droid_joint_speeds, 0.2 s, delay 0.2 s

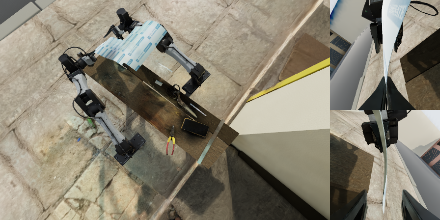R joints 6 170 140 10 -78 -55, 608 -88 98, 11 99 -7, 81 -5 59, 45. L joints -11 160 132 3 68 68, 595 34 117, 16 -97 -17, -73 0 -69, 3. Camera -110 132 1077, 12 -14 -98, -72 -69 1

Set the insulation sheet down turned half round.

[0.00, 0.01, 0.04, -0.10, -0.01, -0.05, 0.69, 0.00, 0.00, 0.00, 0.00, 0.00, 0.00, 1.00]
